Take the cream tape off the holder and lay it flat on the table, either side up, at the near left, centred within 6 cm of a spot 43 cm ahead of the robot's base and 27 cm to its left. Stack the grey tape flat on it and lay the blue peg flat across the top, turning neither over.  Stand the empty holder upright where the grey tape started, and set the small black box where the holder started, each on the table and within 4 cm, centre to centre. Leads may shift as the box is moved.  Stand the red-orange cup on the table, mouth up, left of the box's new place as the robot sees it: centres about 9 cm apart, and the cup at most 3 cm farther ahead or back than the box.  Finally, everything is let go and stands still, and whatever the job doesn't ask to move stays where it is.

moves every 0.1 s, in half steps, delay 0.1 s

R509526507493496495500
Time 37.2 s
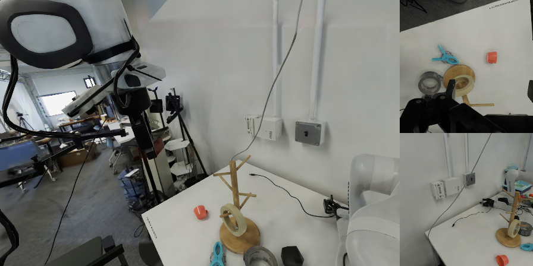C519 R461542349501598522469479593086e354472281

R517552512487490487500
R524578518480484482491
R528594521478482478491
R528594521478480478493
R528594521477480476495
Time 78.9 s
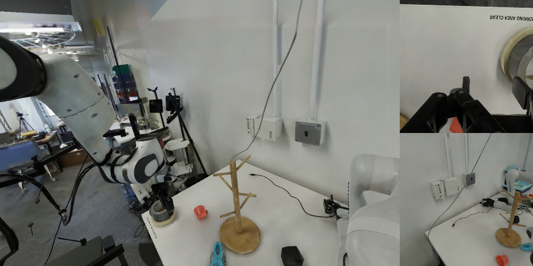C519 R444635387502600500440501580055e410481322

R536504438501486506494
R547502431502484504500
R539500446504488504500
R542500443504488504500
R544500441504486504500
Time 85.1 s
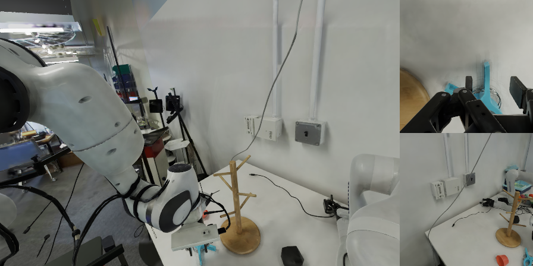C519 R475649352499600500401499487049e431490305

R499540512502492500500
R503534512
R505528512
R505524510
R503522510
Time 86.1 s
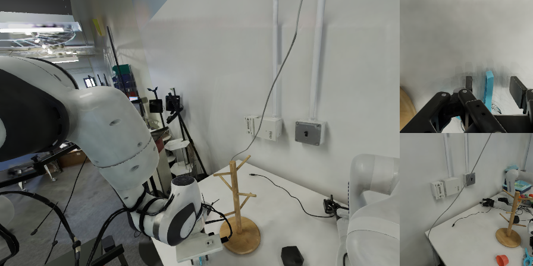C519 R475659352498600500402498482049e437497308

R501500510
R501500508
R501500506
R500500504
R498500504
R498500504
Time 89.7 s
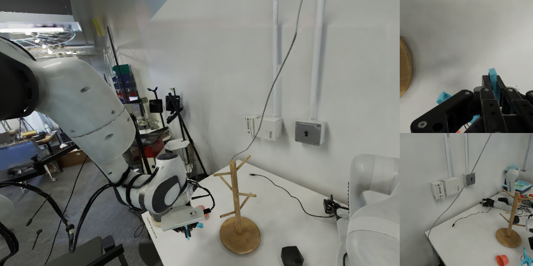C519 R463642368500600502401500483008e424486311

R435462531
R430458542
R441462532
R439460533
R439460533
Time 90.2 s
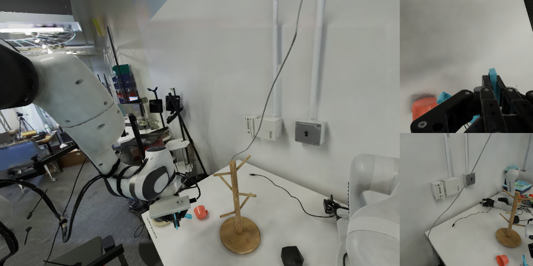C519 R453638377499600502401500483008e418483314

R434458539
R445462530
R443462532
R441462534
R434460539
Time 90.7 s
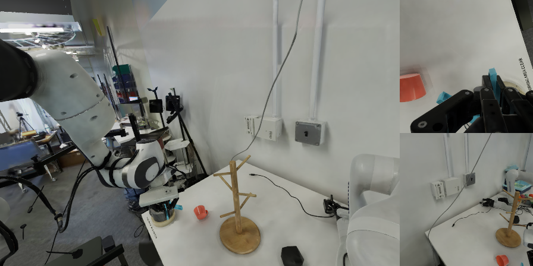C519 R443634386499600502401499483008e413481317

R445464530
R449482530
R458498525
R462510524
R470516523
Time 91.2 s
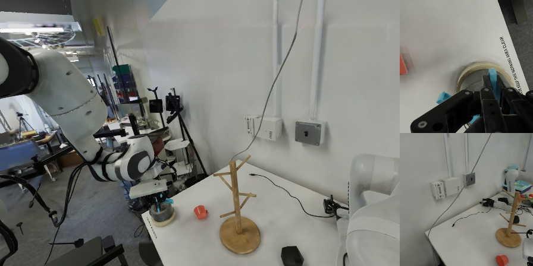C519 R431632394500600501401500484008e409480321

R482516518
R493520513
R501522508
R505522506
R505522506
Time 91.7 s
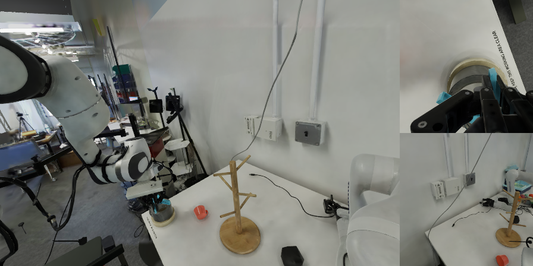C519 R428635396500600500401500484008e410482324

R503522508
R503520508
R503520510
R503514510
R503508510
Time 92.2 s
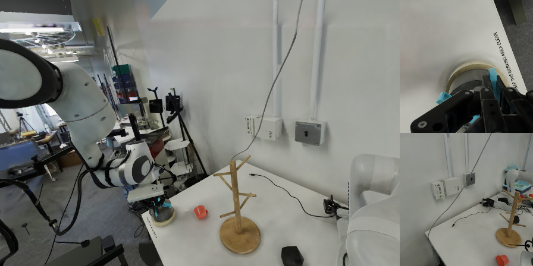C519 R428639396500600499401500484008e413484326

R503502508
R505498508
R505498506
R505498506
R505498506
R505498506
R505498506
R504498504
hold
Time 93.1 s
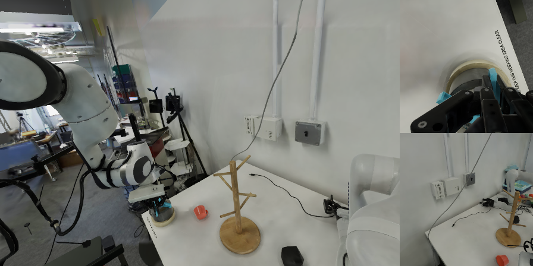C519 R428639397500600500401500484008e413485327

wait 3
R500504500
R500508500
R500510500
R500512500
R498508502500500500537
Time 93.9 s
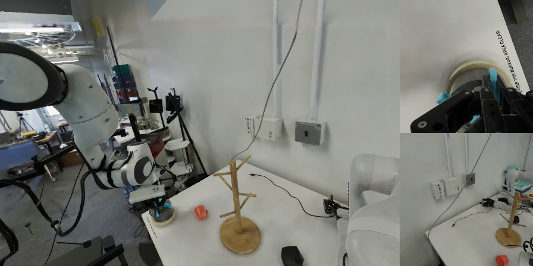C519 R429640396500600500401500484008e414485327

R498506502500500500537
R496504502500500500536
R498504502500500500526
R498502502500500500517
R498500500500502500508
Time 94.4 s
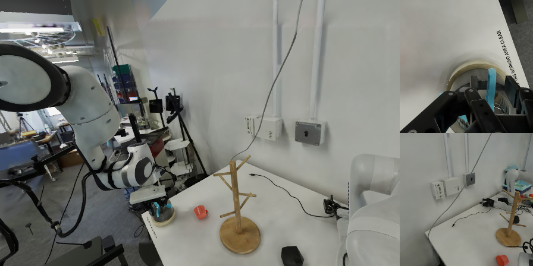C519 R429641397500600500401500483042e414485328

R498500500
hold
hold
hold
hold
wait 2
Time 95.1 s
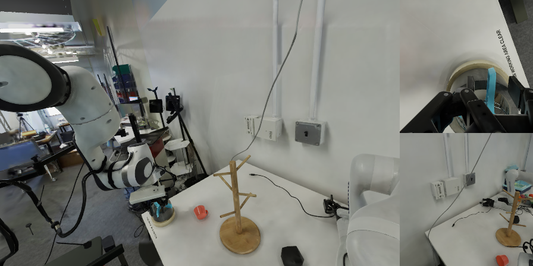C519 R428641397500600500401500484046e414485327

R500470500
R500440500
R517400494500506500500
R538370482498510498500
R572362462496520496504
R595366446496528496500
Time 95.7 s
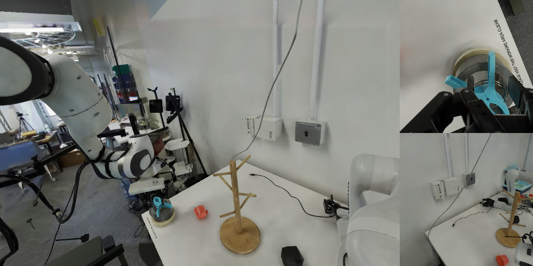C519 R432627400498600503400498492047e408480322

R606376441494532497507
R609384442494534499500
R605388449496536500507
R602390455496536502500
R602392457496538504506
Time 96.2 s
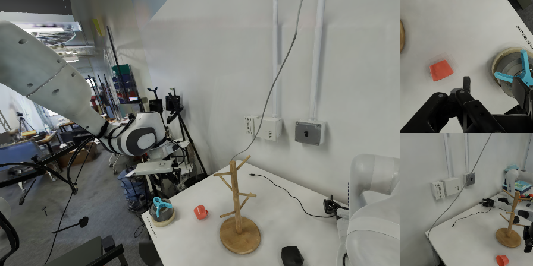C519 R452608393501600502401501515056e397473314

R602392459498538504500
R602392461499540506505
R602394461499542506500
R601396463499542506505
R599396465501542506500
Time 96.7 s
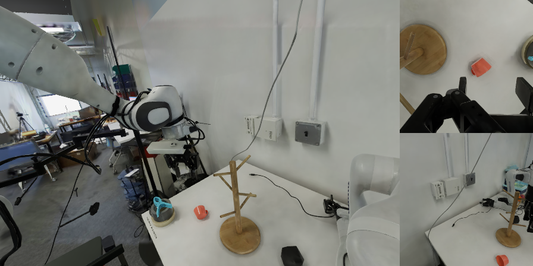C519 R476587385503600500409503542063e395472311

R599398467501542508500
R602400471501542508500
R604404473501542510500
R610408474501542510500
R614410472501542508500
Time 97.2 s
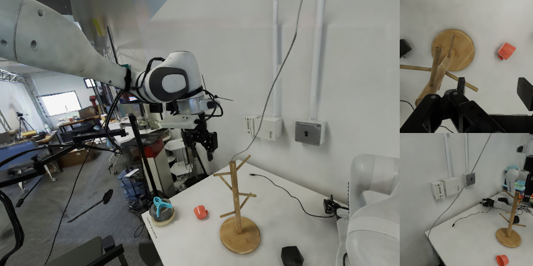C519 R496567379503600501424502565066e400473309

R618412472501542508500
R600452477501536508500
R581490483501528508500
R559520490499520508500
R541530492499516508500
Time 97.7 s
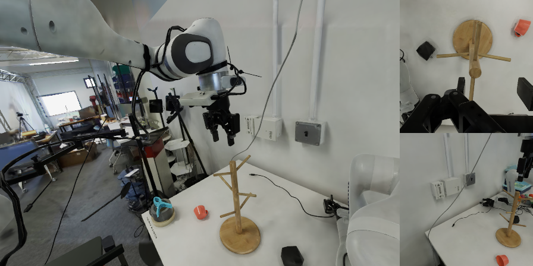C519 R512556375504600501440501580066e410477309

R524530495499510508500
R510526497499504506500
R502522498
R500520498
R500520498
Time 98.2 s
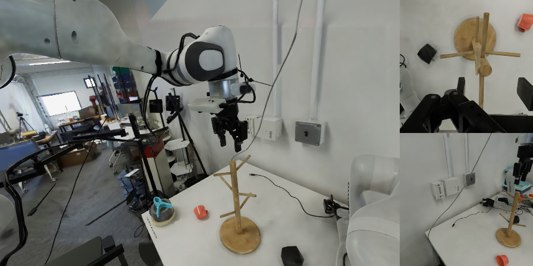C519 R516562374501600501445500583066e416480310

R502522496
R502522496
R500518496
R499514494
R497510494
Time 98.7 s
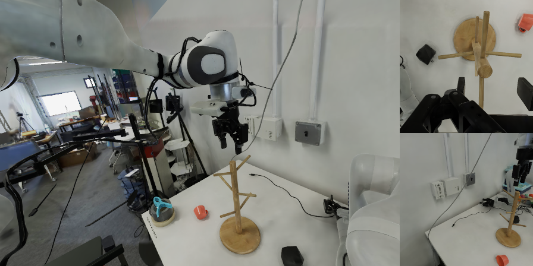C519 R517564375501600501445500583066e417481310

R497508494
R497508494
R497508494
R497508492
R497508492
R497508494
R497508494
R497506494
R497506494
R497506494
R497506494
R498506496
R498504496
R500502496
hold
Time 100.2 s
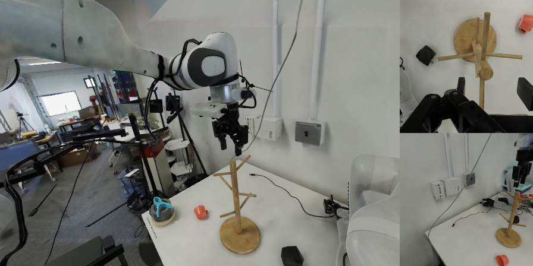C519 R517565374500600500445500583066e417481310

hold
R500530498
R500560498
R500558498
R500568498500496502500
R500568498
R500556500
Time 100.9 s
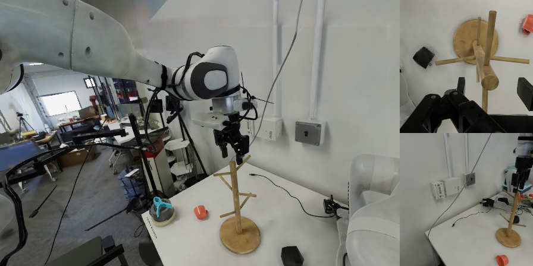C519 R517575374500600501444500583066e419482310

R498542500
R498528500
R500518500
R500508500500498500460
R500504500500498500460
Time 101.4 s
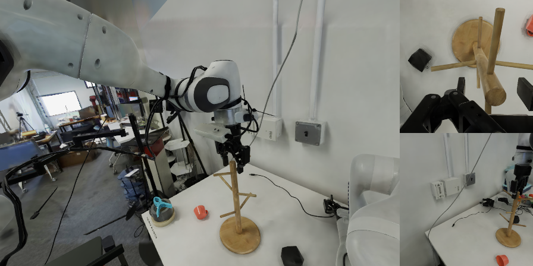C519 R517582374500600501444499583063e420483310

R500502500500498500460
R500500500500498500460
R500500500500498500460
R500500500500498500467
R500500500500498500476
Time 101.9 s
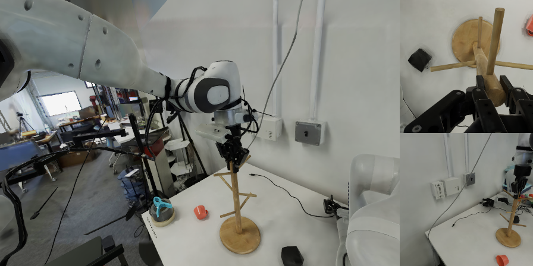C519 R517582374500600501444499583024e420483310

R500500500500498500476
R500500500500498500476
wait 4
R500470498
R500440496
R494414464500506500490
R489392433500512500490
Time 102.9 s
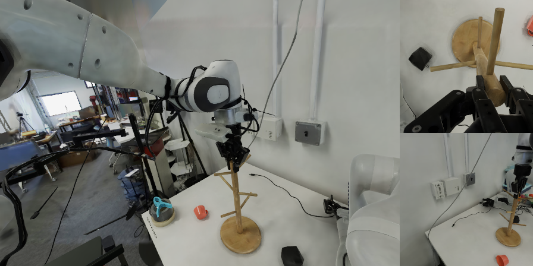C519 R518579373501600500443500582024e419482309

R482410409500516502490
R481438397502518504490
R477470394502520504490
R473488420503516506490
R480494426502516504490
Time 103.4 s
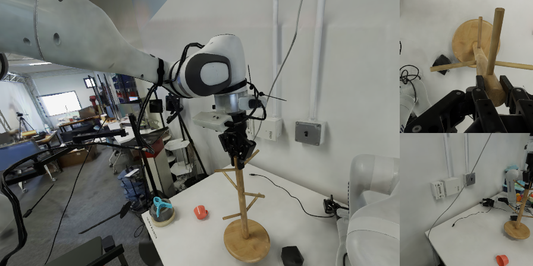C519 R518570356501600499452501588024e413478306

R490494429502518502490
R502492419504520502490
R501490436504516500490
R504500443504516500490
R503508453506514499490
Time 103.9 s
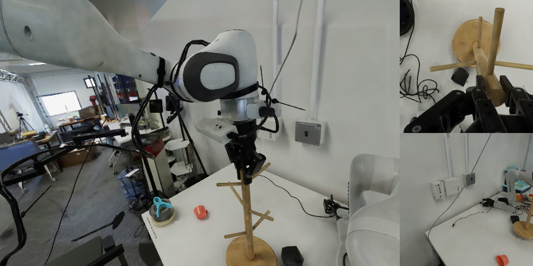C519 R520571342500600498460502592024e411477303

R502514462506514499490
R500514466506512499490
R499508476504510500490
R497508490504508502490
R496510500504506502490
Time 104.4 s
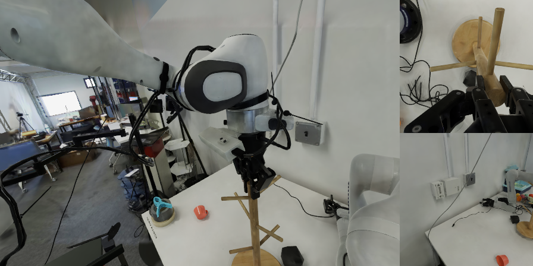C519 R521576334500600498465502594024e411477302

R496512504506506499490
R499514506506506499490
R498514504504506500490
R498512504504506502490
R498512504504506502490
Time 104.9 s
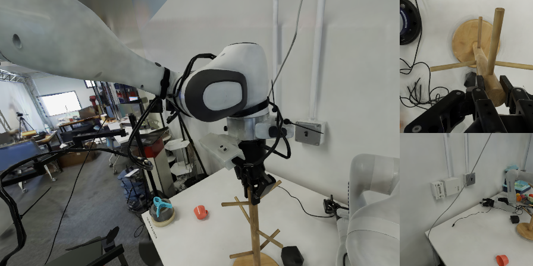C519 R521579334500600499465501594024e412477302

R501506506504506500490
R501500506504506500490
R501496506504504500490
R499492506504504500490
R499492506504504500490
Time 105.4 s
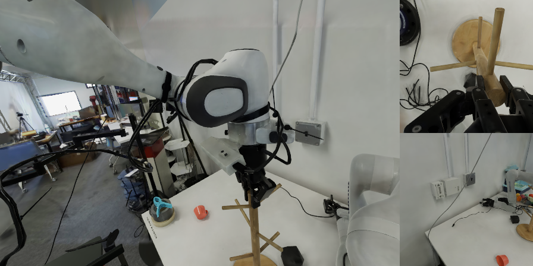C519 R521581334500600499466501594024e412477302

R499492506504506500490
R499492506504506500490
R499492506504504502490
R499492506504504502490
R498492504504506502490
R498492504504506502490
R499492506504504502490
R497492506
R497492506
R497492506
R497492506
R497492506
R497492506
R499492506
R498492504
R498492504
R498492502
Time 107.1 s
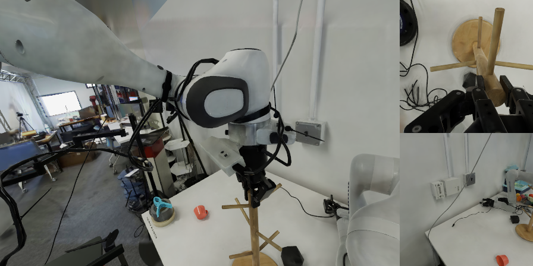C519 R521581334500600501467499594024e412477301

R498492502
R498492502
R498492502
R498494502
R500498502
R500498500500502500540
R500500500498502500540
R500500500498502500540
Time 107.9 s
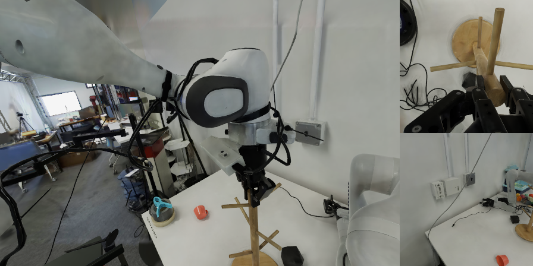C519 R521581335500600501467499594033e412477301

R498502500498502500535
R496504498498502500525
R496506498498502502516
R496506498498502502506
R496506498
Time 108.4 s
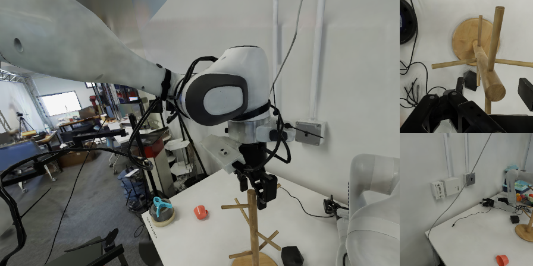C519 R522580335501600501467499594068e412477301

R496506498
R496506498
R496506498
R498506498
R498506498
R500506500
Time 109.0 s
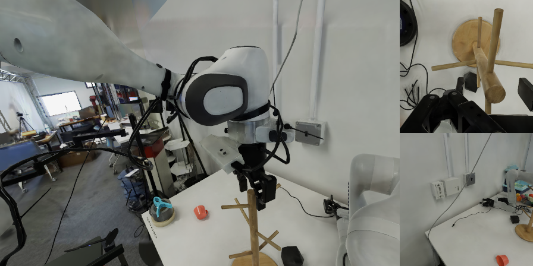C519 R521580335500600501468499595068e412477301

R500476500
R502446500
R509416513500506498500
R515394529502514496500
R524432552501524494500
